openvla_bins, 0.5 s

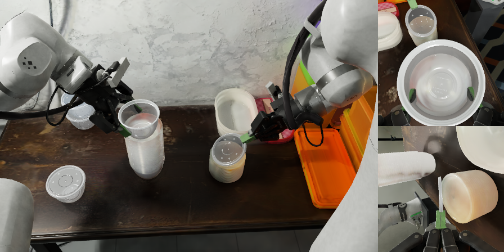R 159 36 912, -85 48 24, 48 50 72, 1. L -141 -9 830, 65 60 46, -21 72 -66, 78. Camera 829, 1 -67 -74

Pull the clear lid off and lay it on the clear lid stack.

128 128 128 128 128 128 0 128 128 128 128 128 128 126
